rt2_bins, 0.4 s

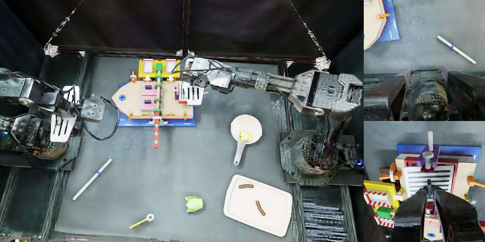R 196 -23 136, 21 7 -98, -97 -6 -22, 4. L 9 276 236, 0 -17 -99, -100 0 0, 45. Camera -208 -18 899, 35 2 -94, 6 -100 0

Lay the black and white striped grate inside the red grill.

0 124 128 127 121 129 127 255 128 128 128 128 128 128 72
